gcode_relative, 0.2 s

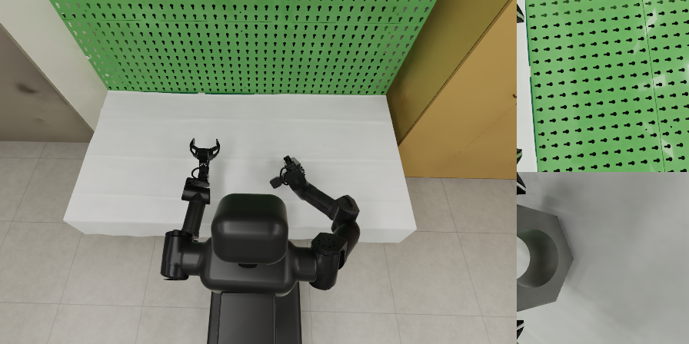R 600 -181 43, 64 -6 -77, 66 57 50, 105. L 647 275 223, 99 7 8, 8 -99 -12, 105. Camera -167 -41 1430, 46 3 -89, 5 -100 -1

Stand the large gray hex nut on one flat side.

T1 G91 G1 X-0.5 Y-0.4 Z0.4 A0.0 B0.0 C0.0 S104.5
